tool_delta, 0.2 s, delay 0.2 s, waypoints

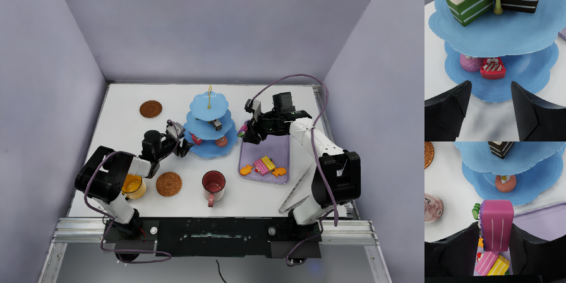R 154 788 506, -76 60 23, 42 18 89, 40. L -92 854 525, 70 22 68, 69 3 -72, 60. Camera 933, 2 86 52, 100 -2 0

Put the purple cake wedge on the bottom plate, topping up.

R493350480525470509460 L540530454485507527509
